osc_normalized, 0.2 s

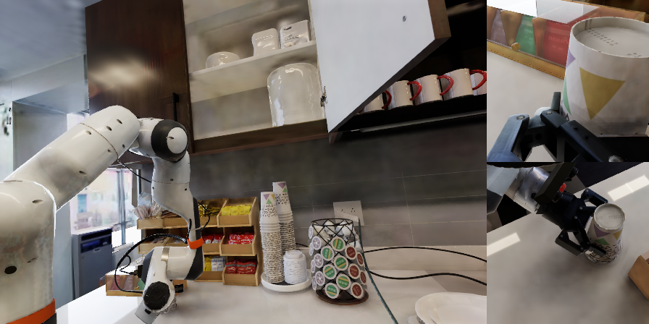R 438 334 59, 45 83 -33, 88 -48 1, 78. Camera -14 -610 449, 71 69 9, 70 -71 -10

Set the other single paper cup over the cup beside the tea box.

[0.000, 0.002, 0.001, 0.000, 0.000, 0.000, -0.78]
